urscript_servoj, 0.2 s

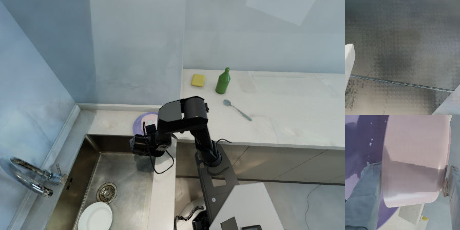R joints -6 85 -25 -16 -54 -28, 240 -507 273, 14 -85 -50, 9 -49 86, 54. L joints 3 1 -1 -1 -3 0, 145 330 346, 94 0 -35, -1 -100 -3, 101. Camera 192 -59 964, -8 -59 -80, -99 13 0
servoj([-0.1056, 1.4916, -0.4324, -0.2854, -0.9415, -0.4858]) # right
rq_move(118) # right
servoj([0.0583, 0.0115, -0.0254, -0.0133, -0.0552, 0.0054]) # left
rq_move(0) # left

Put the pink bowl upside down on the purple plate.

rq_move(87) # right
